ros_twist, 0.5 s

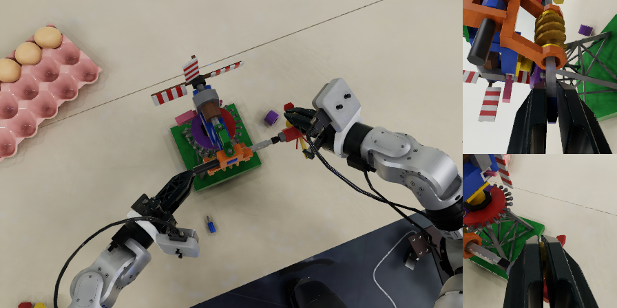R 356 -120 145, 72 54 -43, 55 -83 -12, 2. L 324 58 111, 52 -85 -11, -25 -3 -97, 8. Camera 141 53 829, 26 -9 -96, -33 -94 0

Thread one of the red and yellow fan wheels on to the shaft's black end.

right_twist: {linear: {x: 0.000, y: 0.011, z: -0.002}, angular: {x: 0.00, y: 0.00, z: 0.00}}
right_gripper: {position: 0.000}
left_twist: {linear: {x: 0.000, y: 0.000, z: 0.000}, angular: {x: 0.00, y: 0.00, z: 0.00}}
left_gripper: {position: 0.000}
